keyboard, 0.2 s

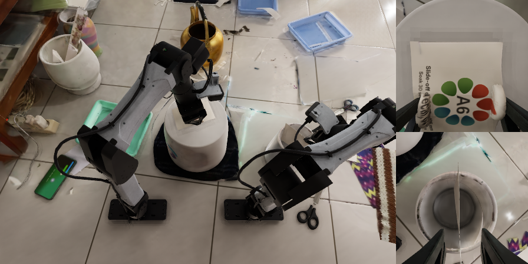R 333 641 310, -27 87 42, 73 -9 68, 37. L -24 614 385, 19 98 6, 32 -1 -95, 77. Camera 864, -2 89 46, 100 2 0

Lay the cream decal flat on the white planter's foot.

R> w1 x1 L> x4
